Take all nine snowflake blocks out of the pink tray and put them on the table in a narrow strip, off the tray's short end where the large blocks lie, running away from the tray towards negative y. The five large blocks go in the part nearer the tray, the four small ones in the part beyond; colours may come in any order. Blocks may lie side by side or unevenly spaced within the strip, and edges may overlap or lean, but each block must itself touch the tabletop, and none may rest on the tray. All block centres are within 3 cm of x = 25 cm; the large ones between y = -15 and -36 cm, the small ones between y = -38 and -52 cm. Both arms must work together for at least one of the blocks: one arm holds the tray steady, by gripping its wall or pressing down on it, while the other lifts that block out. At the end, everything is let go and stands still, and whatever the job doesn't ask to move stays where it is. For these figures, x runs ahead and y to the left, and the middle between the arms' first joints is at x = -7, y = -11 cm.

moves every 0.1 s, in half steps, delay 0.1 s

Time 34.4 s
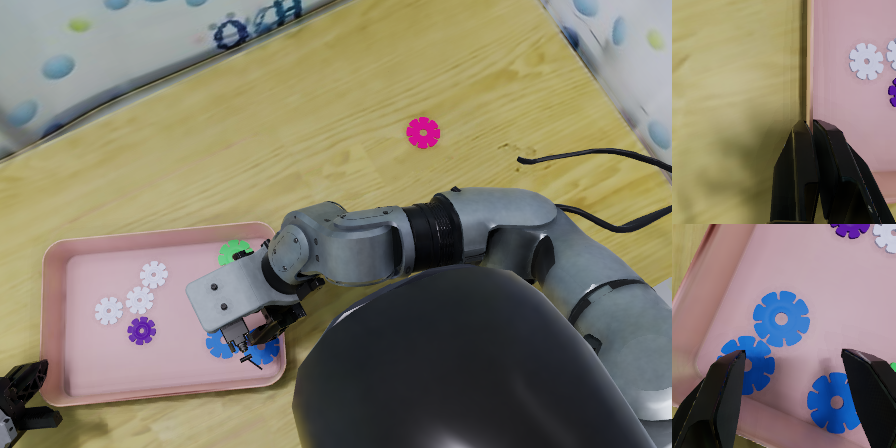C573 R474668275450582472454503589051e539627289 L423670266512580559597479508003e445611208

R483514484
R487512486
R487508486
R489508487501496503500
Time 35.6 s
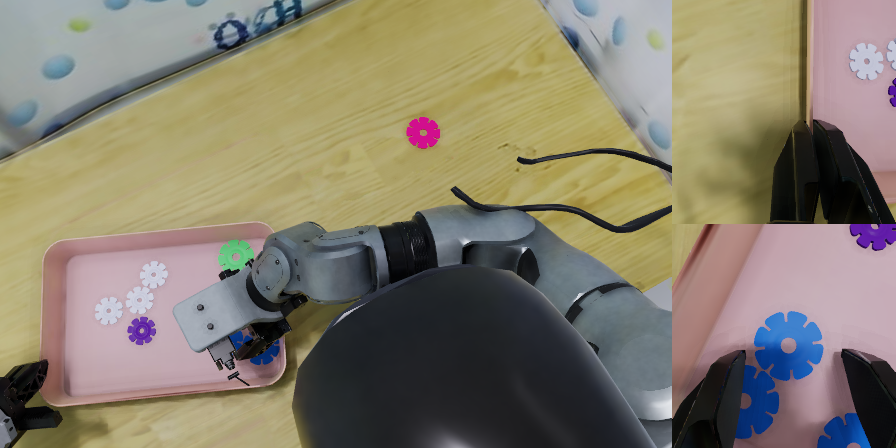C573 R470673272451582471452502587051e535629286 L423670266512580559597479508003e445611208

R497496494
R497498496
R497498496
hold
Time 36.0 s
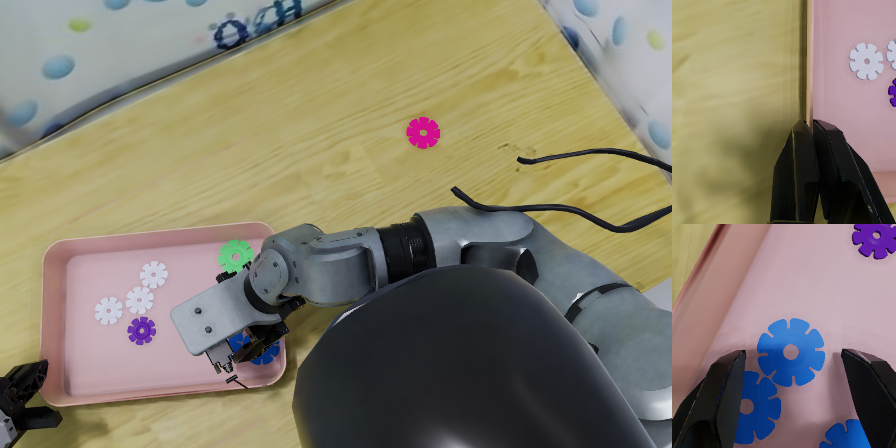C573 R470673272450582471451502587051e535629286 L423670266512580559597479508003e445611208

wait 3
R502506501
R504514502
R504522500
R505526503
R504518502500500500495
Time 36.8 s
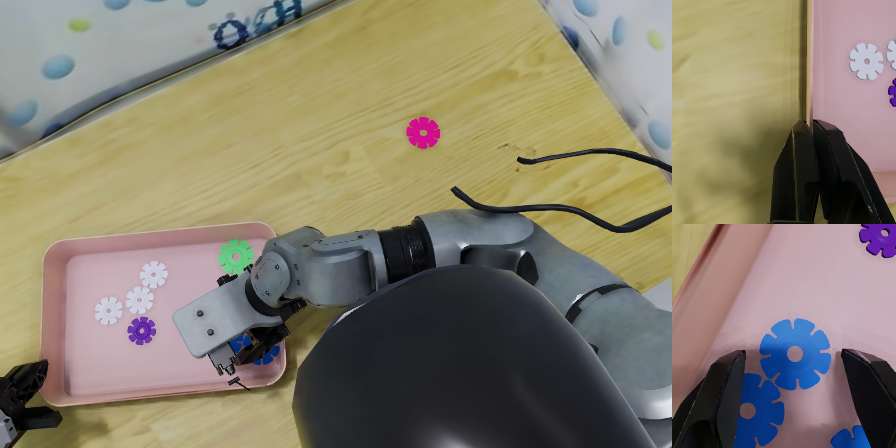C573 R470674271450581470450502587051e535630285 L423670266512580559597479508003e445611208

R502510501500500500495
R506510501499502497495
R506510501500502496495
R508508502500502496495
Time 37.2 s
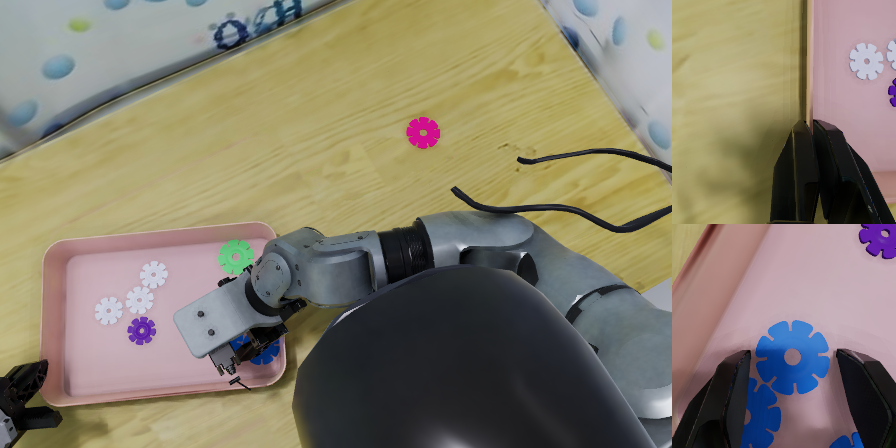C573 R469675271449580470450501586044e535630285 L423670266512580559597479508003e445611208

R508510502500502496495
R508508502500502496495
R507508504500502496495
R507508504500502496495
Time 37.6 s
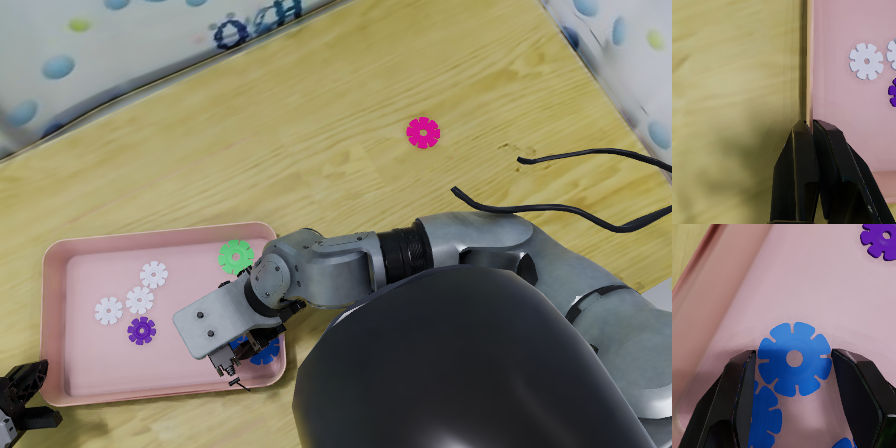C573 R469675271449580470449501586040e535630285 L423670266512580559597479508003e445611208

R508508502499502497495
R504488500499502497508
R499468497
R497442496
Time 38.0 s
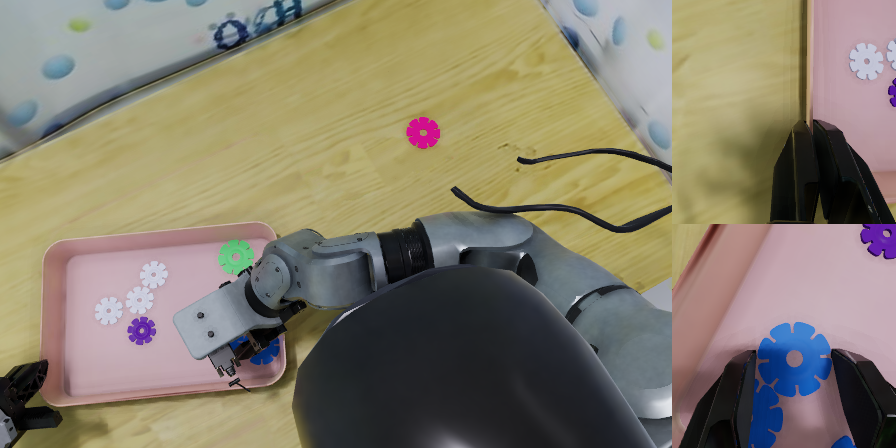C573 R470674272450582472451500587040e535629286 L423670266512580559597479508003e445611208

R494422495
R492438494
R492464494
R493484496
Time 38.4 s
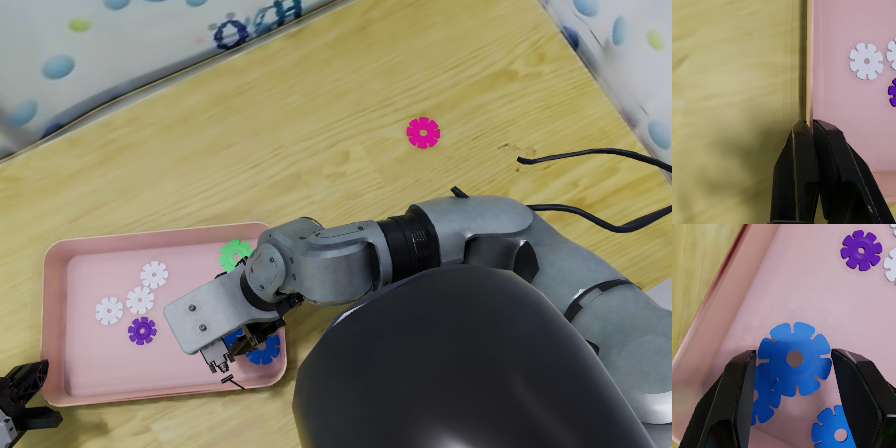C573 R471666272452583472451502587040e534627288 L423670266512580559597479508003e445611208

R490484497
R490486497
R490486497
R492488498
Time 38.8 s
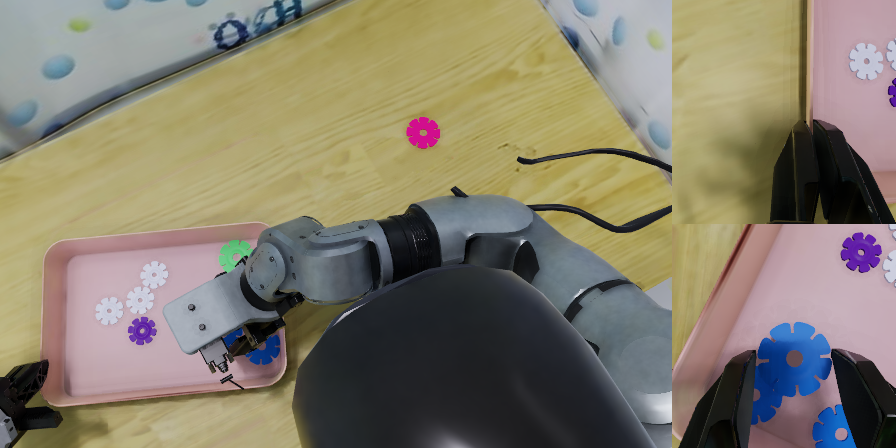C573 R470666272451582471451502587040e534626288 L423670266512580559597479508003e445611208

R495492497
R496496498
hold
hold
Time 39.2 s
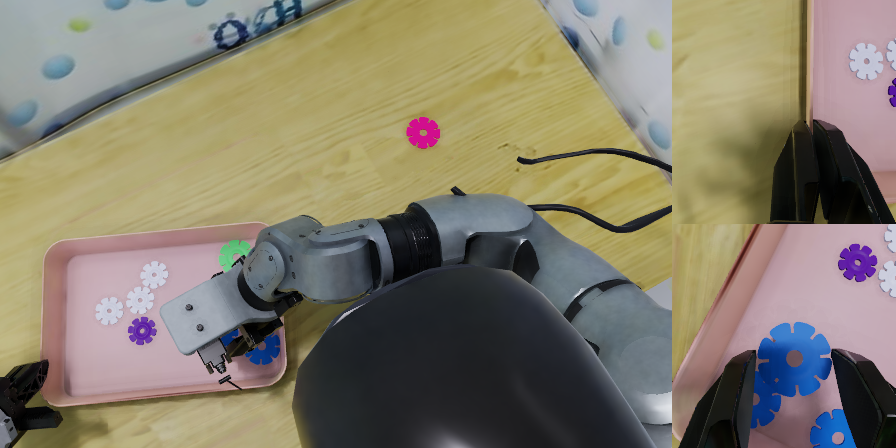C573 R470665272450581471451501587040e534626288 L423670266512580559597479508003e445611207

hold
L499500502502500501522
L499500502500500500522
L503496506503502499515
L502490513505502498500
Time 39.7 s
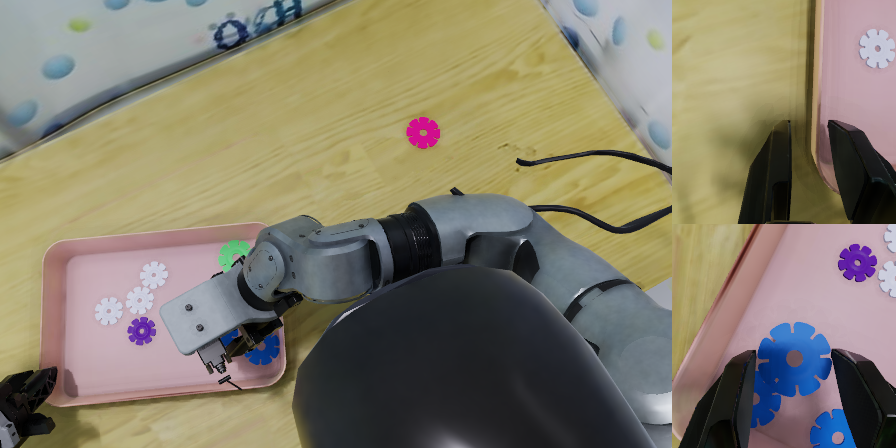C573 R470665272450581471451501587040e534626288 L423671264511581557597479510023e445611207

L501492507
L499494506
L499496506
R509496509 L502494505
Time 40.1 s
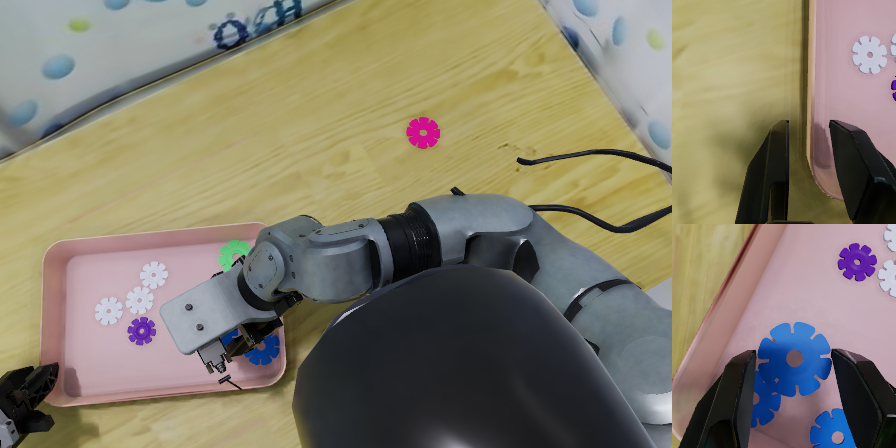C573 R470665272450582471451501587040e534626288 L423670265512581558597479509024e445611207

R517494516500504500500 L505490503501502503500
R522490518 L506488501
R525490518500506500500 L507486504
R524490515 L507484508
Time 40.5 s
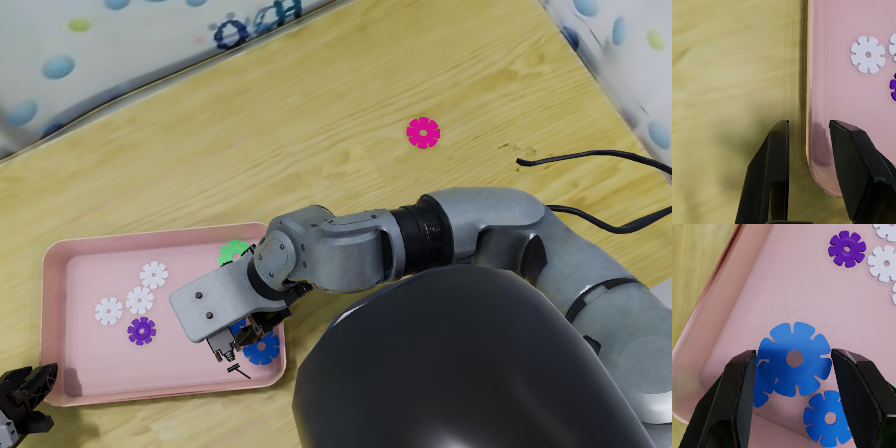C573 R473663275449582472453501588040e537626290 L424669265511581558598481508024e445610207

R524490515498506499500 L507486504
R523490517 L508486502497500501500
R523492517498504499500 L508486502
R525494518500504500500 L510488503497502501517
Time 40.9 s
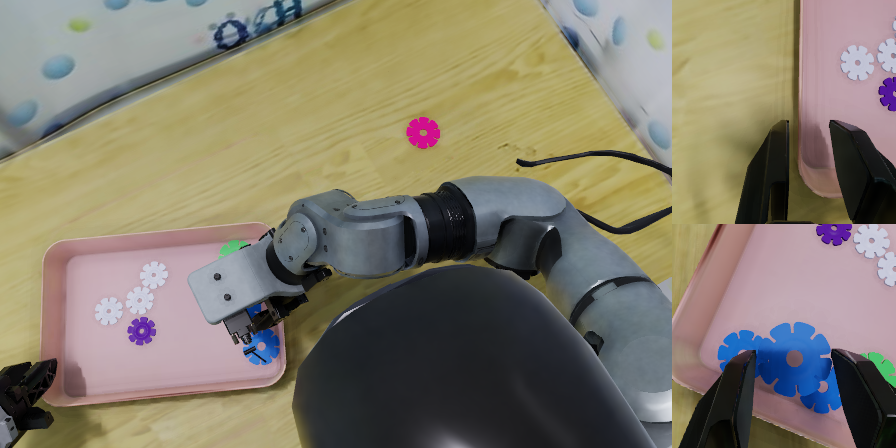C573 R477662279449582474456501590040e541625291 L425667266510581557598482508024e445608207

R525496518497506501500 L512490504499502502517
R526498518 L512490504499502502509
R524498519499506502500 L512490504
R522496518 L511488506
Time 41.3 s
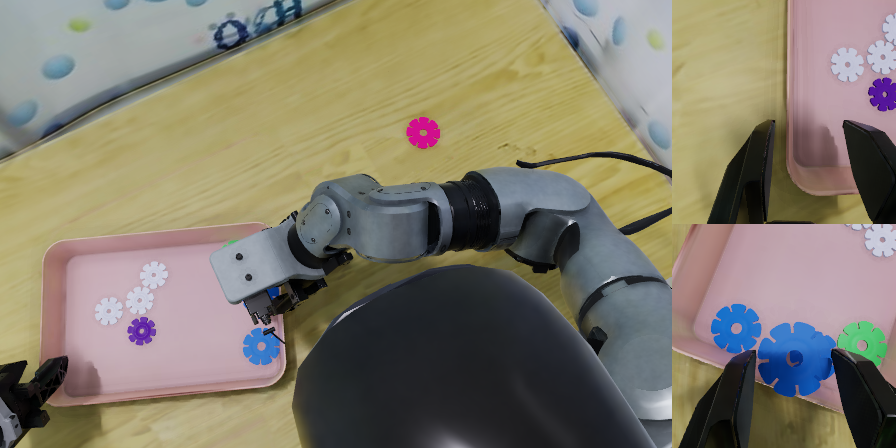C573 R482662283448582476459501591040e546625293 L426665266510582557598483507040e445607206

R522496518500504500500 L510488503497500501500
R522496518500504500500 L510490503
R523498517497504501500 L512494504497502501500
R523500517497506501500 L513498505499502502500
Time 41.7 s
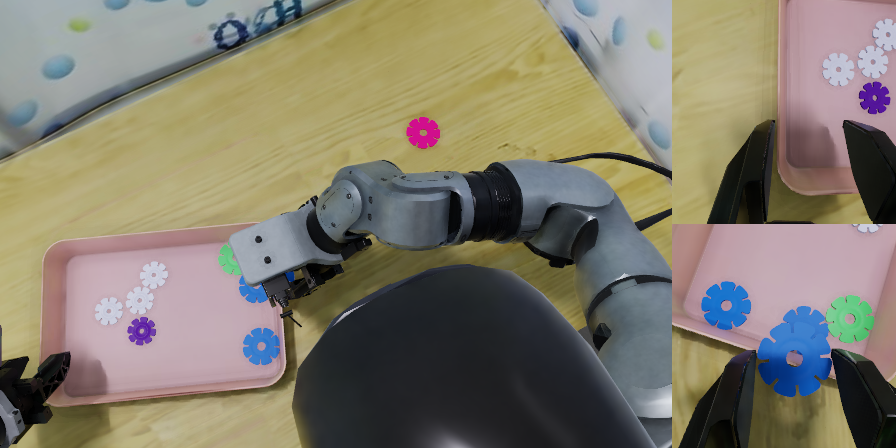C573 R486661287447582478462501593040e551624293 L428663267510582557598484507040e445605206

R522502518 L513502505496502503500
R524502519499504502500 L515502506
R525502522500504500500 L516504504496502503500
R523500521500506500500 L517504502
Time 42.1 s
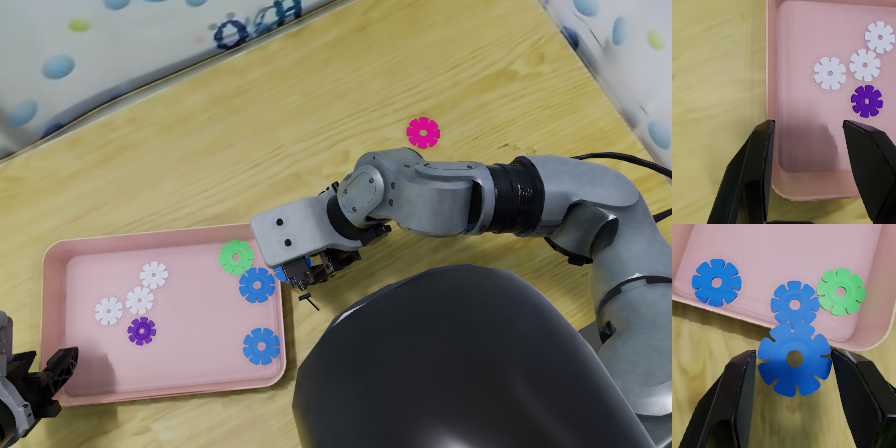C573 R490662291446582479465501594040e555624294 L430663268509583556599485506040e445605206

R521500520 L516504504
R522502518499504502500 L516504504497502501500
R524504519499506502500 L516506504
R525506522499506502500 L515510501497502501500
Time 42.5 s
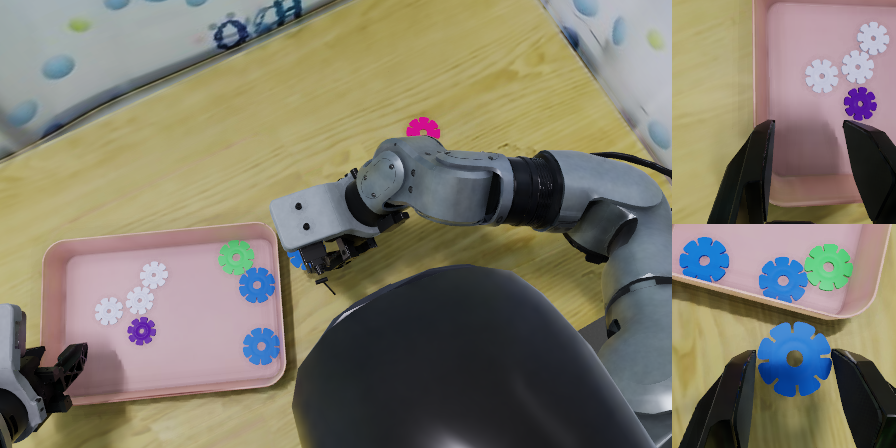C573 R494662294446582481468501595040e560623293 L432664269508583555599487505040e445605206

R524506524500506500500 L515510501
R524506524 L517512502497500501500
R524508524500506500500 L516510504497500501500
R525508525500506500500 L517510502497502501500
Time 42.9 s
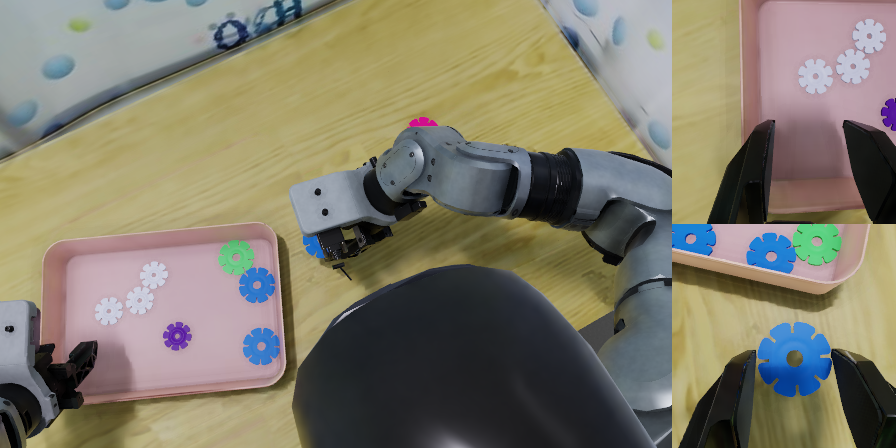C573 R498664298445581482471502596040e564623293 L434665270507584555599489504040e445606207

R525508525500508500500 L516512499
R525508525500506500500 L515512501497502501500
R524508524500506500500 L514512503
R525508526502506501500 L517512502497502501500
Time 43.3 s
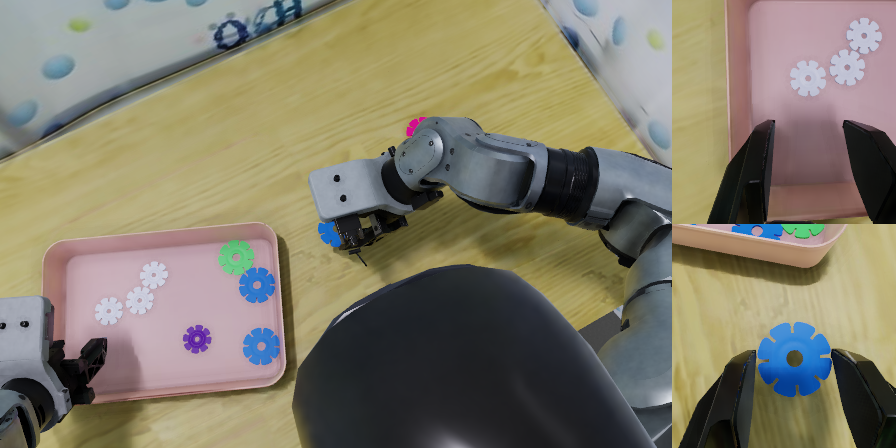C573 R502665302444581483474502597040e567622292 L436666271506584554599490503040e445607207

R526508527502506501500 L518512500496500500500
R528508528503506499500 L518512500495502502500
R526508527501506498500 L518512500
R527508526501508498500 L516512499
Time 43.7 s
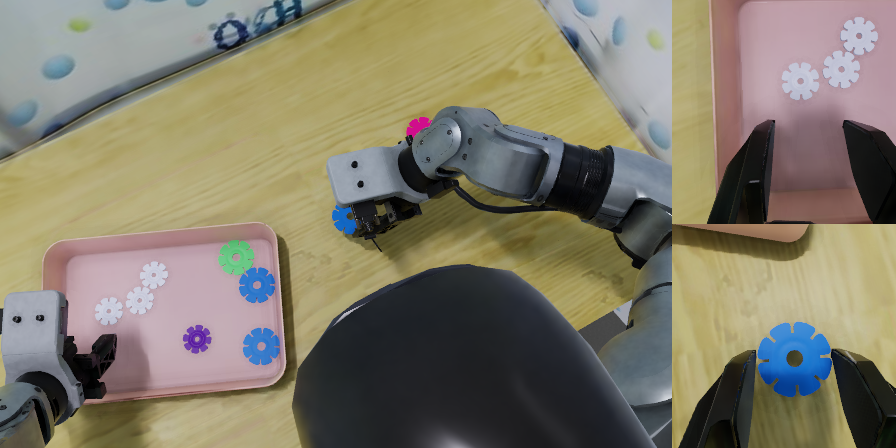C573 R506666306444581485477502597040e570622291 L438667272505585553600492503040e445608208

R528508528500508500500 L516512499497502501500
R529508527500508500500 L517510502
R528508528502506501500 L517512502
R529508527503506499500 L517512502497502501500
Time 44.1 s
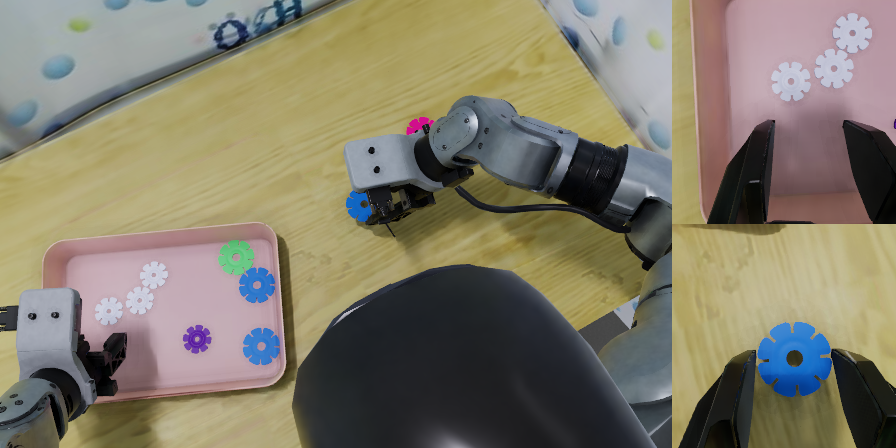C573 R510668309443581487481502598040e572621290 L440669273505585552600493502040e445610209

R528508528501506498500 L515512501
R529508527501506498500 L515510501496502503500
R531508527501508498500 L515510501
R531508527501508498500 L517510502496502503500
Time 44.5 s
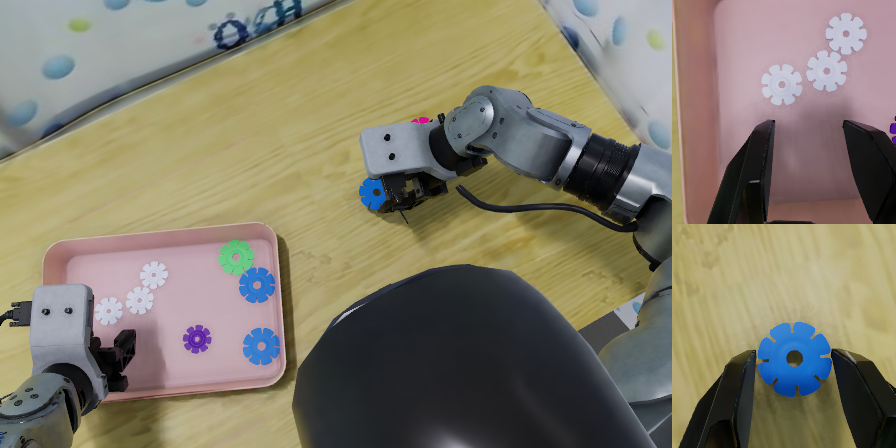C573 R514669313442581489484502599040e573621290 L442670274504586552600495502040e445612209

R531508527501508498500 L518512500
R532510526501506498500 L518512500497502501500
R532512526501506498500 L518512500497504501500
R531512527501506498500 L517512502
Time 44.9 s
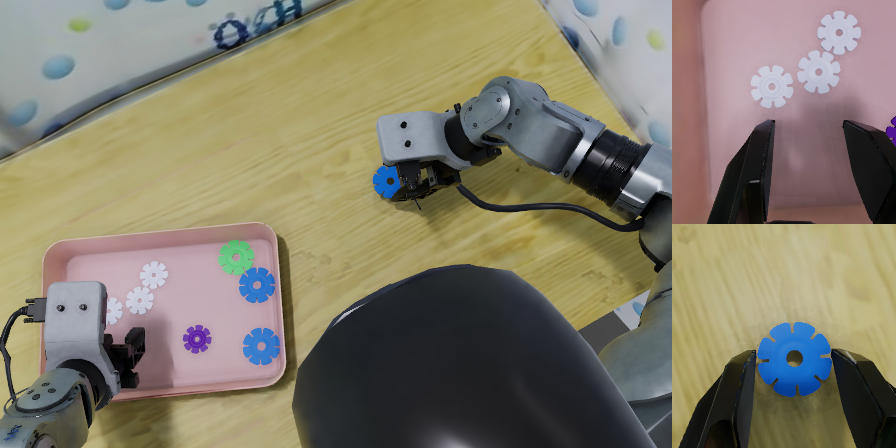C573 R518670317442581491487502599040e574621289 L444671274503586551600496501040e445614210

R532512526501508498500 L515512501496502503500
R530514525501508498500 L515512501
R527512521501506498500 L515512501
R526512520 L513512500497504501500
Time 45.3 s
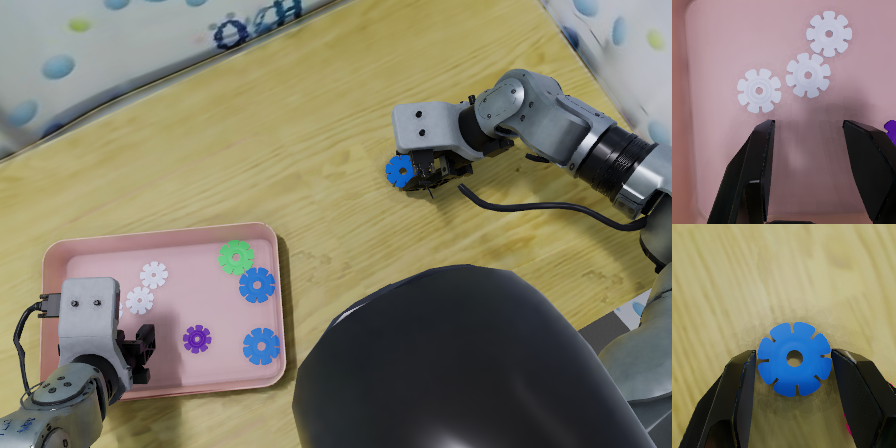C573 R522672321442581493491502600040e574621289 L446673275502586550600497501040e445616211

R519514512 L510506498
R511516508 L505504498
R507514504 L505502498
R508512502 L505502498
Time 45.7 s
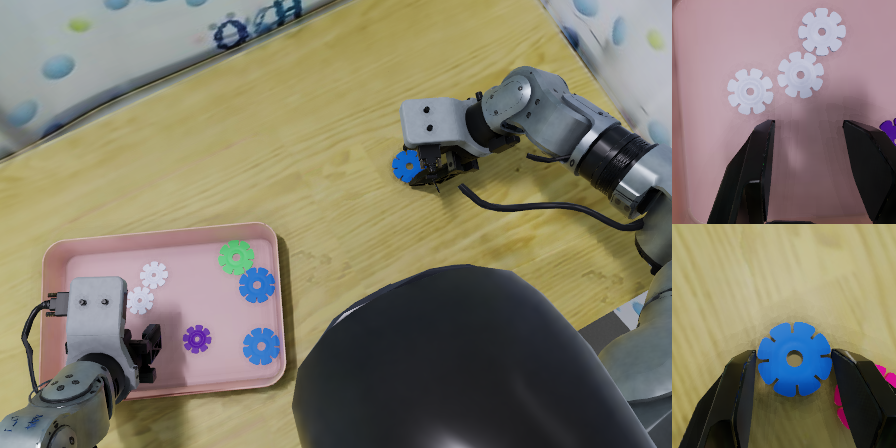C573 R523674323441581494491501600040e574622289 L447674275503587550600497500040e445616211

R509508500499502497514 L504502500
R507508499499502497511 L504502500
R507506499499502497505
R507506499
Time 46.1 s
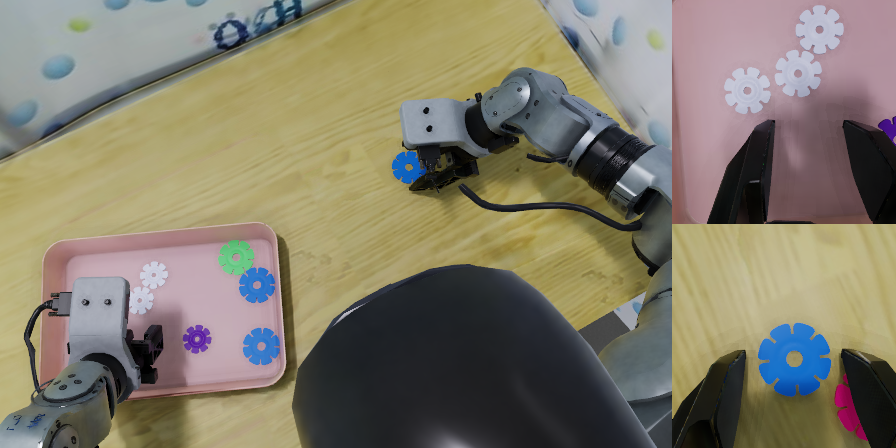C573 R523675323441581494491501600051e573622289 L447674275503587549600497499040e445617212

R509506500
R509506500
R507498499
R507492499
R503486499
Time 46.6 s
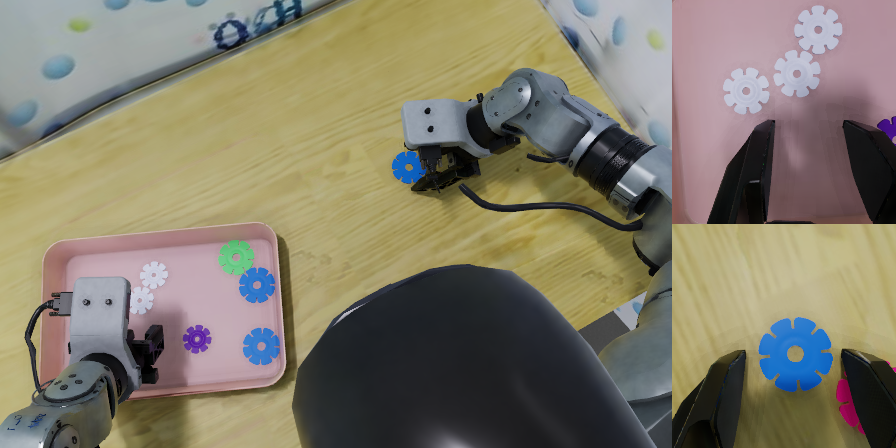C573 R524675323443582494492502600051e574622289 L447674275503587549600497499040e445617212

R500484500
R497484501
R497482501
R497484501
